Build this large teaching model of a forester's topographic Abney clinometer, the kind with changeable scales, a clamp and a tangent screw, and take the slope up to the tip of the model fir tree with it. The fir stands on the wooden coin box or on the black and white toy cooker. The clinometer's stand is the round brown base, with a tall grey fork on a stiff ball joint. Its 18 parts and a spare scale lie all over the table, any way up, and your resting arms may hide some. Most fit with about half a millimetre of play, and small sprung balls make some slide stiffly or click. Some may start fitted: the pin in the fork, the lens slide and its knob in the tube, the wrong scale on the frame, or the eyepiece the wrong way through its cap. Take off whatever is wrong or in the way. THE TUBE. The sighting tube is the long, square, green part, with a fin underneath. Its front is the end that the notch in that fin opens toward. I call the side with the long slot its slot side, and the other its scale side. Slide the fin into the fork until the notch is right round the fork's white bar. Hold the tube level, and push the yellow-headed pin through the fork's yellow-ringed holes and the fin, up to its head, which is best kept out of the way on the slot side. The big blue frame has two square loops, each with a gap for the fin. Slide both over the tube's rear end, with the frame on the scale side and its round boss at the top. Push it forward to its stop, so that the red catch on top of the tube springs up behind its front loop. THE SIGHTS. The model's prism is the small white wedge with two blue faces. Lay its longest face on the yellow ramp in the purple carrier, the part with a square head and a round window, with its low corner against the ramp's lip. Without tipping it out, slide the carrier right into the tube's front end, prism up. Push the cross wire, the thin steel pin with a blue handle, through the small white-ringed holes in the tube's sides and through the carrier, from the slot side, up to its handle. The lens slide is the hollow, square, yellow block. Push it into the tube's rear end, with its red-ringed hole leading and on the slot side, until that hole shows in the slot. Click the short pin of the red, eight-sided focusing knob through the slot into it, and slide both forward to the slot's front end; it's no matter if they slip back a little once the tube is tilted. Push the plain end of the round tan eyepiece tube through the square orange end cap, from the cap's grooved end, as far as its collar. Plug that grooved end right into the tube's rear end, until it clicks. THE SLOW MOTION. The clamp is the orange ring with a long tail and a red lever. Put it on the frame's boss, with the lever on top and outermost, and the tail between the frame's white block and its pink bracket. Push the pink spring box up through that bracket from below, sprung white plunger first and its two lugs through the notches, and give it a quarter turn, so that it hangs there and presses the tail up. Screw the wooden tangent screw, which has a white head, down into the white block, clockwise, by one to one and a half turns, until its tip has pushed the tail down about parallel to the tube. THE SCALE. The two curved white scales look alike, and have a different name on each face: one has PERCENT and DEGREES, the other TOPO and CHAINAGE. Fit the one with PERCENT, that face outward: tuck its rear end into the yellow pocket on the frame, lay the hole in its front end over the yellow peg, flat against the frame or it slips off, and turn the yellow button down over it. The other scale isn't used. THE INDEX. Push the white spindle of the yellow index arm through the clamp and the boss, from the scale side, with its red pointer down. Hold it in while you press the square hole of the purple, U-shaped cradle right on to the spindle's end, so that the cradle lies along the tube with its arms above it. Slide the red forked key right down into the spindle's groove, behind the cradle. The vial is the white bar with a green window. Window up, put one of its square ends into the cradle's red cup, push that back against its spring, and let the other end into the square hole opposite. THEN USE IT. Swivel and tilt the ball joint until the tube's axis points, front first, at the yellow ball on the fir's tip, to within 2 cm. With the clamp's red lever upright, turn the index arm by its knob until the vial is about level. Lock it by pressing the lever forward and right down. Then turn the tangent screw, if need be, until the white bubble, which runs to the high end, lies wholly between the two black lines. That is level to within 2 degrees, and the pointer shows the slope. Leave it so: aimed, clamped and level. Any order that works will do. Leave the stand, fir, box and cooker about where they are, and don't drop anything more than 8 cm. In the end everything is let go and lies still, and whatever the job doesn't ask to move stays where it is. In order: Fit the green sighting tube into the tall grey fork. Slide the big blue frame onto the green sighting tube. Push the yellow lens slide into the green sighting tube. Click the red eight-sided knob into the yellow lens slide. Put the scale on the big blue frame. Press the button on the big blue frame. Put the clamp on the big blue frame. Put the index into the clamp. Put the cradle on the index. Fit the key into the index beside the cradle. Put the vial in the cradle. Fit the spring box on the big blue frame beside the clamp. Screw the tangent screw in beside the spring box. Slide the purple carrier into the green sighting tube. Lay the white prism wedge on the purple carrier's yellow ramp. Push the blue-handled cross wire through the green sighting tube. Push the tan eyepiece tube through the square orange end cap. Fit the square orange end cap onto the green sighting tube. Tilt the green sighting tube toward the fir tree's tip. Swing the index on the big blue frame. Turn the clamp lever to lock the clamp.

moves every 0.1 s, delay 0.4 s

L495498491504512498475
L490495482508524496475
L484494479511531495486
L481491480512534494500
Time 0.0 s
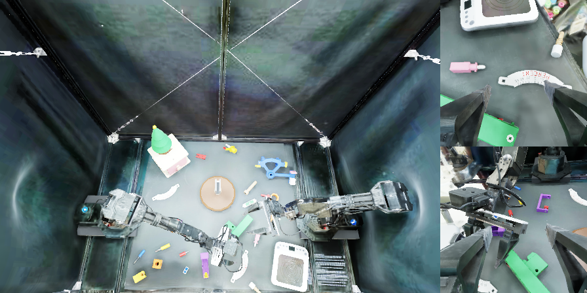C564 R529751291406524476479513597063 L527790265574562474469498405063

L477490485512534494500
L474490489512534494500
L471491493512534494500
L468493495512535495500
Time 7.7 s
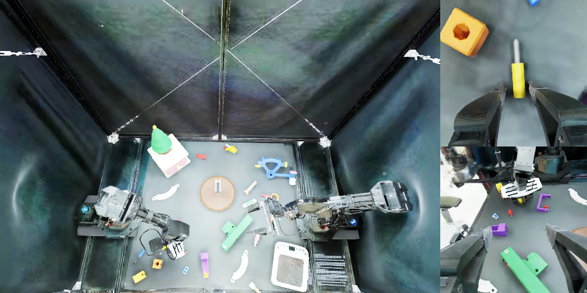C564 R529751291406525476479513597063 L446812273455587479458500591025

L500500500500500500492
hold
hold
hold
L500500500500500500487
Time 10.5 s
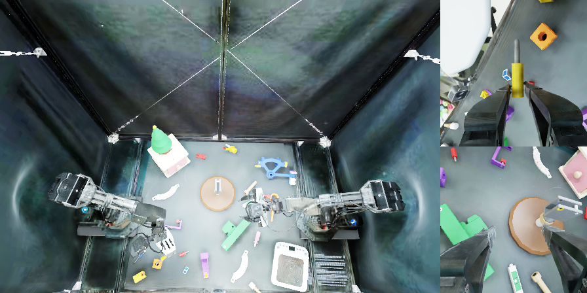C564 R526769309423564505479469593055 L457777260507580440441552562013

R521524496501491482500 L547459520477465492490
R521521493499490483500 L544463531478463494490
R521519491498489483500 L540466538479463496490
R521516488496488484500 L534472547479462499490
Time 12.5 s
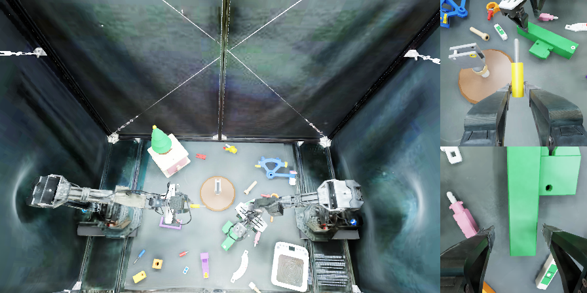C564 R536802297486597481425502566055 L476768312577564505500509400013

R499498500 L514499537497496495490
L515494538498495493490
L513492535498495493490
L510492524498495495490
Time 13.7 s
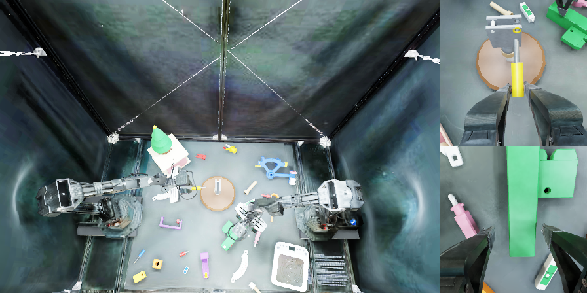C564 R535801296485597481425502566055 L478775333576565506505503400013

hold
hold
hold
hold
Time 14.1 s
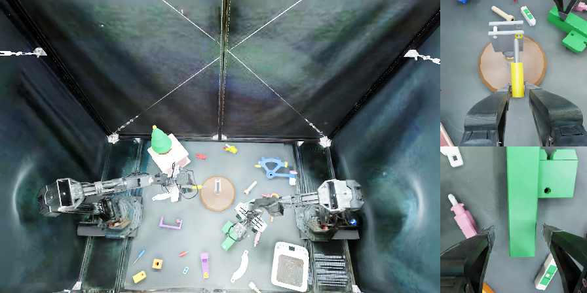C564 R535801296485597481425502566055 L479774333576564506505504400013

R496507498
R493512496501501500500
R493516496
R496517496
R499516498
R500515498
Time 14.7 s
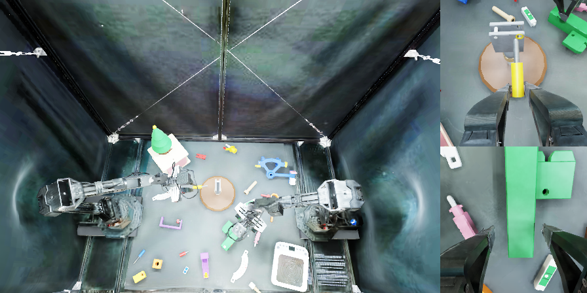C564 R534802296484597481425501567055 L479774333576564506506503400013

R501514497
R502511497
R503512497
R503513497
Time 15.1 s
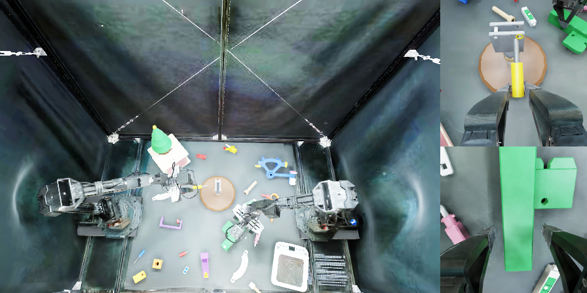C564 R532806295484597482426500567055 L479774333576564506506503400013

R504512498
R504510499
R504507499
R505506499
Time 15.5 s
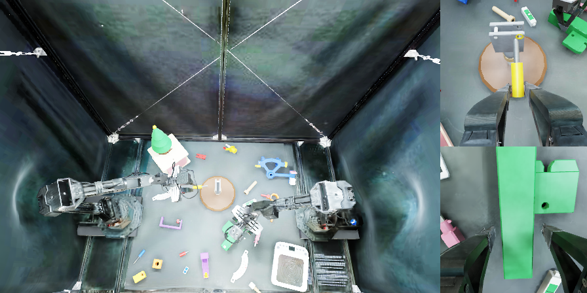C564 R531808295483597482426500567055 L479774333576564507506503400013

R505506499
R505506499500500498492
R504505499500500499492
R504504499
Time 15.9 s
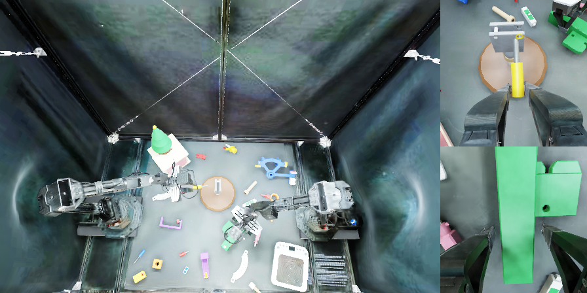C564 R531809295484597482426500567055 L479774333576564507506503400013

R504503499
R502502500
hold
R501500500500500500487
R501500500500500500487
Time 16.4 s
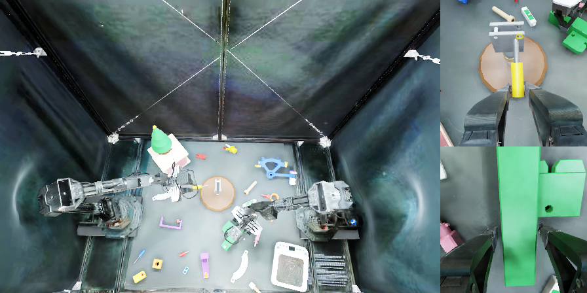C564 R532810294484597482426500567047 L479774334576564507506503400013

R500500500500500500493
hold
hold
hold
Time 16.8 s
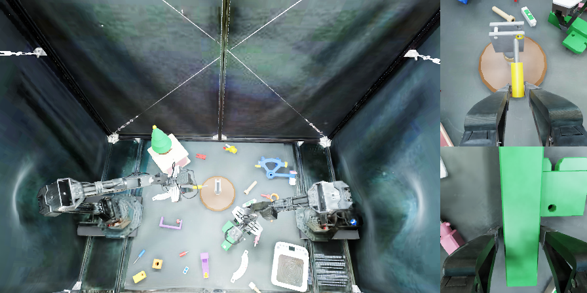C564 R532811294485597482426501567036 L479774334576564507506503400013

R499499500500500500464
R500500500500500500464
R500499500500500500465
hold
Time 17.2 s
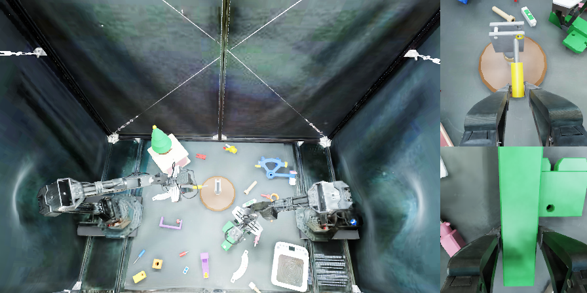C564 R532811294485597482426501567036 L479774334576564507506503400013

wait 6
R499491500
R500483500
R492470500500501504490
R482460499500501508490
R471457500499508514490
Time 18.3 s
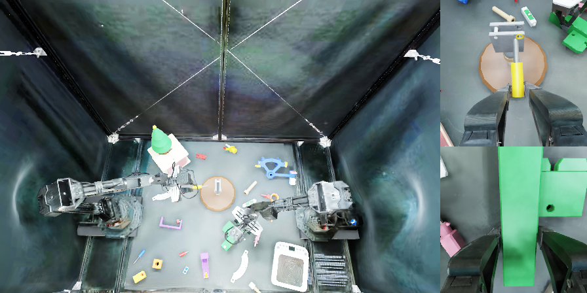C564 R533811294486597482426501567036 L479774334576564507506503400013

R464458499497515518490
R461466500494524519490
R462475500491530518490
R465480500488532518490
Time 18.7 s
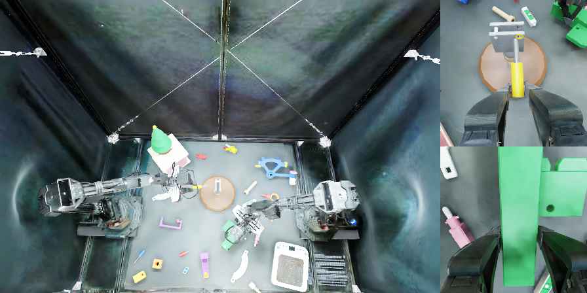C564 R530801294481596482428498569036 L479774334576564507506503400013

R469482500487531517490
R473483502485531516490
R475482503484530516490
R476479504483529517490
